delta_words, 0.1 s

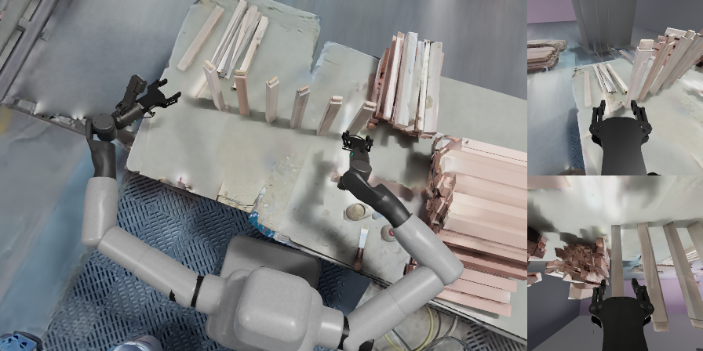R 316 1216 404, 18 71 69, -97 0 26, 61. L -310 1197 567, 66 35 67, 71 0 -70, 61. Camera 1447, 0 98 22, 100 0 0

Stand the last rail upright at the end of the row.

done
